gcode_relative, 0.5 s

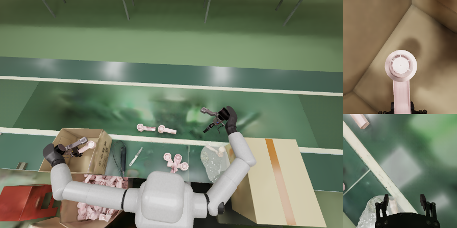R 505 -305 136, -7 28 -96, 73 -64 -24, 71. L 282 734 70, 19 2 -98, -76 -62 -16, 34. Camera 72 -28 1256, 44 2 -90, 5 -100 0

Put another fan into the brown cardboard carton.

T2 G91 G1 X0.0 Y-0.5 Z-12.1 A0.0 B0.0 C0.0 S0.0
